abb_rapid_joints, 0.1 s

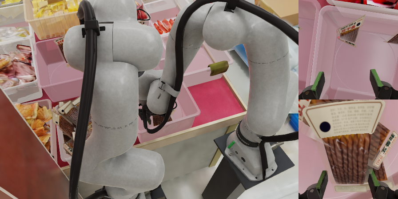R joints 31 27 10 -140 -14 151 81, 290 -3 20, -17 -21 -96, -40 -88 26, 74. L joints -31 18 10 -111 13 143 -35, 644 48 280, 31 8 -95, 12 -99 -5, 83. Camera -283 304 1113, 53 -24 -82, -41 -91 0
T_ROB_R: MoveAbsJ [31.4,26.9,10.0,-140.2,-14.3,150.7,81.1], vmax, fine, tool0;
T_ROB_R: g_MoveTo 73.7;
T_ROB_L: MoveAbsJ [-31.2,17.8,10.2,-110.6,13.4,142.6,-35.5], vmax, fine, tool0;
T_ROB_L: g_MoveTo 83.4;

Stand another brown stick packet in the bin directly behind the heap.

T_ROB_R: MoveAbsJ [31.4,27.0,9.9,-140.2,-14.2,150.4,80.9], vmax, fine, tool0;
T_ROB_R: g_MoveTo 73.3;
T_ROB_L: g_MoveTo 83.9;
